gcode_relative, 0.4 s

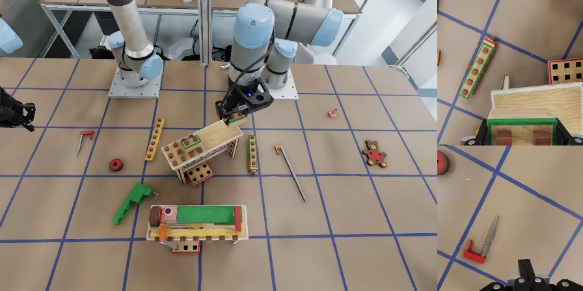R 457 -587 207, 0 0 -100, 50 -87 0, 0. L 463 108 280, 0 0 -100, 43 -90 0, 64. Camera 869 24 809, -50 5 -87, 2 100 4

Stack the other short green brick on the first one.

T2 G91 G1 X6.9 Y-21.5 Z0.4 A0.0 B-0.2 C0.7 S23.3
